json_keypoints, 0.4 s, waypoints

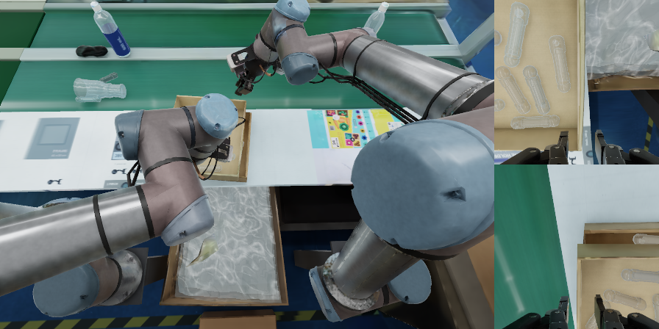R 586 -9 179, 5 43 -90, -99 12 0, 31. L 305 161 182, 6 43 -90, -99 12 -1, 32. Camera 69 -8 777, 36 -3 -93, -3 -100 2
{"right": {"points": [581.0, -59.8, 287.7, 612.0, -11.6, 179.2, 560.9, -5.6, 179.5]}, "left": {"points": [298.0, 108.9, 289.9, 279.2, 163.9, 181.7, 330.9, 157.8, 182.2]}}

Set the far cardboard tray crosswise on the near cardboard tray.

{"right": {"points": [581.6, -62.9, 294.8, 612.7, -14.3, 186.5, 561.6, -8.4, 186.7]}, "left": {"points": [297.5, 106.4, 296.8, 278.9, 161.0, 188.4, 330.4, 155.0, 188.9]}}
